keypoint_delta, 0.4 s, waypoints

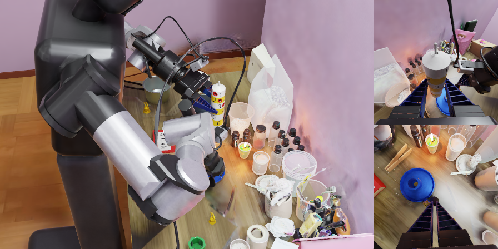R 76 1029 904, 27 90 34, 80 -1 -60, 10. L 96 875 1040, 79 36 -50, -53 -2 -85, 40. Camera 1110, 0 67 74, 100 0 0

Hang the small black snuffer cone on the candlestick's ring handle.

R487500497520498493504497503 L500500500521501534479499466
